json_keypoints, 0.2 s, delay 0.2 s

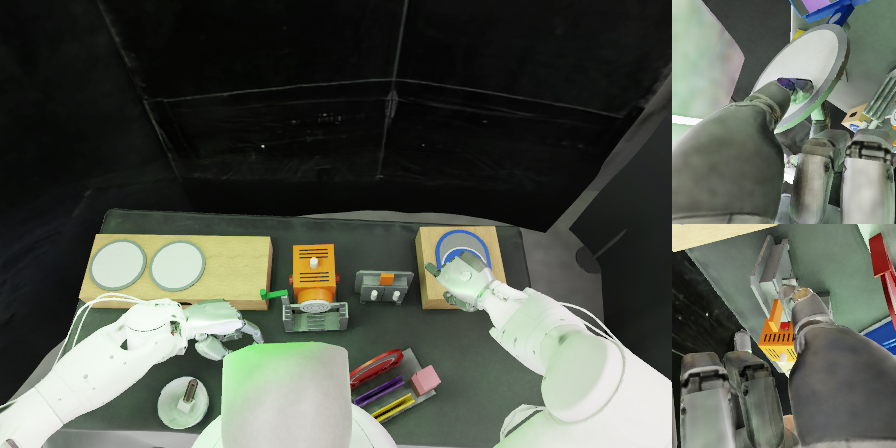R 447 -282 241, 38 3 -92, -79 -50 -35, 48, tips -52 -67 200, -50 -126 200, -26 -78 97, -6 -80 91, 13 -87 80. L 289 120 194, -36 -54 -76, 84 -54 0, 4, tips -39 89 189, -40 101 189, -25 78 97, -4 81 92, 15 85 82. Camera 48 -43 1220, 48 0 -88, 4 -100 2
{"right": {"points": [401.4, -286.0, 352.3, 474.1, -265.1, 253.2, 420.1, -298.9, 229.7], "thumb": [-52.4, -66.5, 200.1], "index": [-50.4, -126.0, 200.1], "middle": [-25.6, -77.5, 96.6], "ring": [-5.6, -80.4, 90.5], "little": [12.9, -86.5, 80.4]}, "left": {"points": [331.5, 185.3, 285.1, 299.0, 113.8, 193.7, 278.8, 126.8, 193.8], "thumb": [-39.1, 89.4, 189.0], "index": [-40.3, 100.9, 189.3], "middle": [-24.7, 78.4, 97.3], "ring": [-3.8, 80.6, 92.5], "little": [14.8, 85.5, 81.8]}}

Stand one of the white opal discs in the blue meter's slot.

{"right": {"points": [401.3, -286.0, 352.1, 473.7, -265.3, 252.8, 420.4, -298.8, 229.6], "thumb": [-52.6, -66.4, 200.1], "index": [-50.5, -126.3, 200.1]}, "left": {"points": [328.3, 186.8, 265.2, 295.9, 115.4, 173.8, 278.8, 125.9, 173.9], "thumb": [-39.2, 89.4, 189.1], "index": [-40.3, 100.7, 189.2]}}
